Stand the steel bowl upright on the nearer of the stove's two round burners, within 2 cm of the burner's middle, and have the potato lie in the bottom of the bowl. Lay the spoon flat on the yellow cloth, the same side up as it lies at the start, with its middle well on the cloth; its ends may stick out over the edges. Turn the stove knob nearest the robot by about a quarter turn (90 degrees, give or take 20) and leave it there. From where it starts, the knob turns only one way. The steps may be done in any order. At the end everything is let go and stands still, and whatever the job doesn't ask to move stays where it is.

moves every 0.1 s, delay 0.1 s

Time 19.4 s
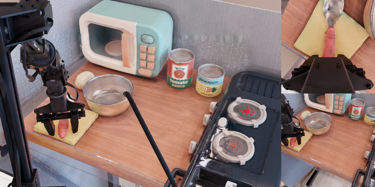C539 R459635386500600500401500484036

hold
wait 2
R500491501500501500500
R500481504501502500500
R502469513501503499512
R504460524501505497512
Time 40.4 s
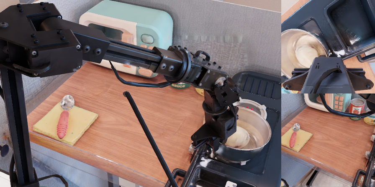C539 R535617358518598511581479554006

R500500497500502500521
R501500497500502500516
R500500498
hold
hold
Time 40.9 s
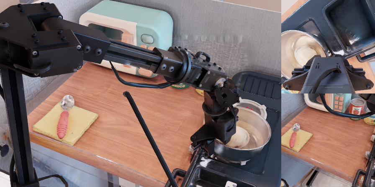C539 R534618358518598511582479553026

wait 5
R500488499
R499477499501500499500
R495465497
R493456497
R476462505
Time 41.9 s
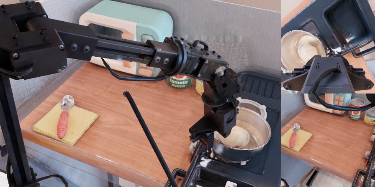C539 R533610357517598510583480552026

R461472514500499500500
R449479522500497501500
R446484525500496500500
R459488519500497499500
R473492513500497500500
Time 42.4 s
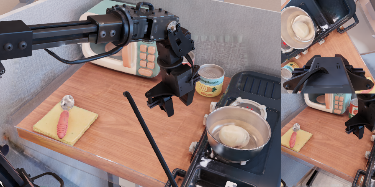C539 R514598364518598511584479550026

R487496506
R494499502
R497499500
R497499500
R497499501
R498499500
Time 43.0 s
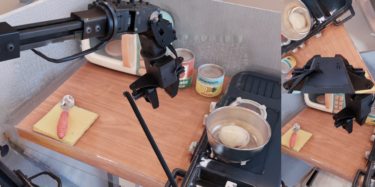C539 R510596366518598512583479551026

hold
hold
hold
hold
hold
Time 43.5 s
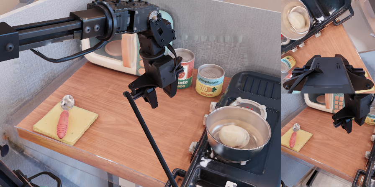C539 R509596366518598511583479552026

hold
hold
hold
hold
hold
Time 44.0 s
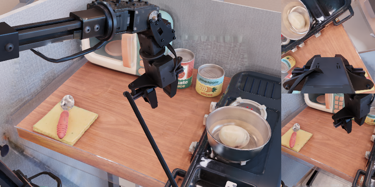C539 R509596366518598511583479552026

hold
hold
hold
hold
hold
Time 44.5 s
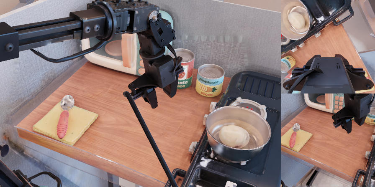C539 R509596366518598511583479552026

done
